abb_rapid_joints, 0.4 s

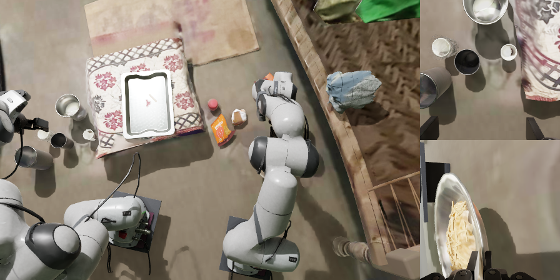R joints 1 54 -2 -84 -6 82 -97, 438 -317 104, -83 -12 -54, 54 7 -84, 9. L joints 18 -28 33 -136 16 111 23, 239 623 410, 0 -1 -100, 31 -95 0, 88. Camera 126 -71 1461, 20 4 -98, 21 -98 0
T_ROB_R: MoveAbsJ [1.0,54.4,-2.0,-84.3,-6.2,81.9,-97.3], vmax, fine, tool0;
T_ROB_R: g_MoveTo 8.8;
T_ROB_L: MoveAbsJ [17.8,-28.2,33.3,-136.5,16.4,111.2,23.0], vmax, fine, tool0;
T_ROB_L: g_MoveTo 88.3;

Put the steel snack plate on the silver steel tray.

T_ROB_R: MoveAbsJ [1.0,53.5,-1.8,-84.3,-4.9,80.9,-96.1], vmax, fine, tool0;
T_ROB_R: g_MoveTo 0.0;
T_ROB_L: g_MoveTo 88.4;
